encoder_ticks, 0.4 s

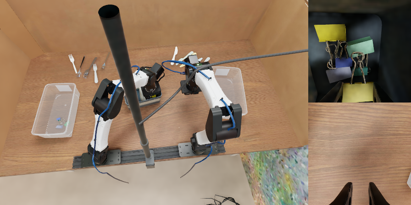R joints 5 79 66 -68 1 5, 268 -232 164, 16 0 -99, 0 -100 0, 19. L joints -42 122 93 -50 -2 -53, 340 -45 55, 15 -10 -98, 18 -98 12, 32. Camera -188 -23 965, 46 -2 -89, -9 -100 -2
2107,2948,2803,1277,2054,2101,19,1575,3437,3111,1480,2026,1449,32

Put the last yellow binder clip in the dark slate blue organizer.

2107,2948,2803,1277,2054,2101,19,1575,3437,3110,1481,2026,1449,47
